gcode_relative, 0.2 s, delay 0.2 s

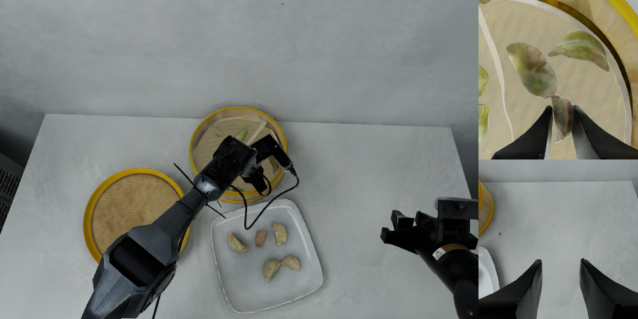R 304 -310 212, 68 -5 -73, -6 -100 1, 37. L 473 -21 42, 29 -15 -95, -79 -59 -15, 18. Camera 149 0 777, 43 1 -90, 2 -100 -1

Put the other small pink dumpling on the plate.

T1 G91 G1 X0.0 Y0.0 Z0.0 A0.0 B0.0 C0.0 S38.8
T2 G91 G1 X-4.7 Y2.8 Z31.8 A-3.8 B0.3 C-0.3 S9.6
